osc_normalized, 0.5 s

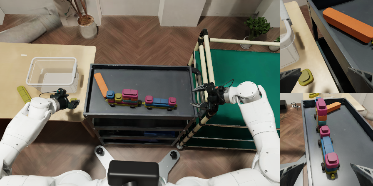R 458 -284 293, 18 77 -61, 98 -20 4, 67. L 471 368 180, 60 -29 -74, -41 -91 3, 67. Camera 8 -3 1199, 45 0 -89, 4 -100 3

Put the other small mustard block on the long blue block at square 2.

[0.001, 0.004, 0.003, 0.000, -0.001, 0.004, -0.81, 0.007, 0.171, -0.197, 0.034, 0.074, 0.401, -0.82]
